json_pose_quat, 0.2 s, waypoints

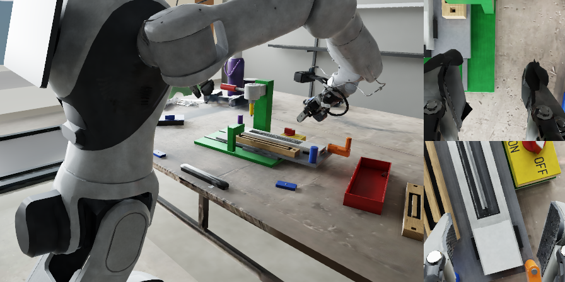R 550 -194 143, 9 66 -75, 99 -14 0, 72. L 352 98 209, 12 -60 -79, -99 -16 -3, 45. Camera -370 -711 445, 64 68 -36, 73 -68 0
{"right": {"position": [0.550, -0.194, 0.143], "rotation": [0.233, -0.703, -0.615, -0.270], "gripper": 0.072}, "left": {"position": [0.352, 0.098, 0.209], "rotation": [0.199, 0.717, -0.618, 0.253], "gripper": 0.045}}

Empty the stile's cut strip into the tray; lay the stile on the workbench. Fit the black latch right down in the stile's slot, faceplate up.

{"right": {"position": [0.543, -0.173, 0.133], "rotation": [0.238, -0.676, -0.651, -0.249]}, "left": {"position": [0.328, 0.080, 0.197], "rotation": [0.183, 0.711, -0.641, 0.223]}}
